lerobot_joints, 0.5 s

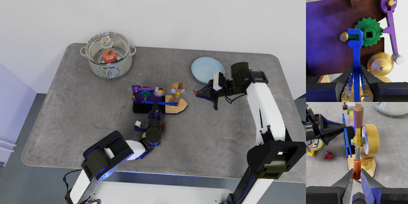R joints 1 118 112 -71 -49 -74, 439 -165 190, 11 76 -64, 99 -16 -2, 11. L joints -50 127 54 76 -50 -80, 419 21 113, 100 2 0, 0 -12 99, 10. Camera 67 23 820, 46 1 -89, 5 -100 1
{"right_j1.pos": 1.3, "right_j2.pos": 117.5, "right_j3.pos": 112.2, "right_j4.pos": -70.8, "right_j5.pos": -49.4, "right_j6.pos": -74.0, "right_grip.pos": 13, "left_j1.pos": -49.6, "left_j2.pos": 126.7, "left_j3.pos": 53.8, "left_j4.pos": 76.1, "left_j5.pos": -50.3, "left_j6.pos": -80.4, "left_grip.pos": 11}

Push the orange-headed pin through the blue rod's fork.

{"right_j1.pos": 1.3, "right_j2.pos": 117.6, "right_j3.pos": 112.2, "right_j4.pos": -70.6, "right_j5.pos": -49.5, "right_j6.pos": -74.0, "right_grip.pos": 0, "left_j1.pos": -48.8, "left_j2.pos": 127.2, "left_j3.pos": 55.2, "left_j4.pos": 75.3, "left_j5.pos": -49.1, "left_j6.pos": -80.5, "left_grip.pos": 0}
